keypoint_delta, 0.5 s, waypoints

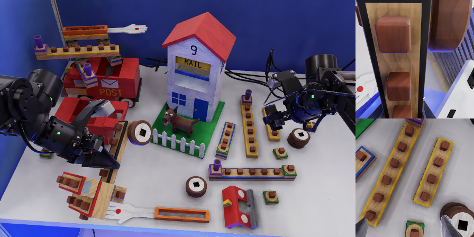R 284 581 546, -18 85 49, 94 -1 35, 65. L -121 516 353, 71 71 2, 62 -61 -49, 31. Camera 701, 2 73 68, 100 -3 0

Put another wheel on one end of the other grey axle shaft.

R561528506533517504552519444 L500500500481519515520481485
